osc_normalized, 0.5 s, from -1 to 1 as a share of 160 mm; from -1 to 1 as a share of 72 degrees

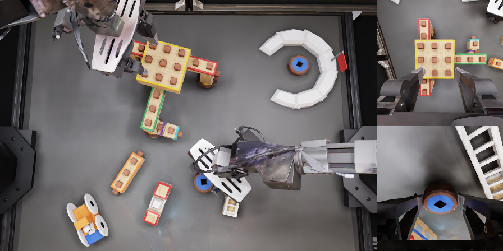R -30 -43 22, -18 17 -97, -71 -70 1, 51. L 211 77 197, -5 -28 -96, -96 27 -3, 53. Camera 3 0 712, 14 0 -99, 0 -100 0

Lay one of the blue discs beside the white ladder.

[0.002, -0.005, -0.040, 0.000, 0.000, 0.000, 0.65, 0.000, 0.000, 0.000, 0.000, 0.000, 0.000, -0.92]
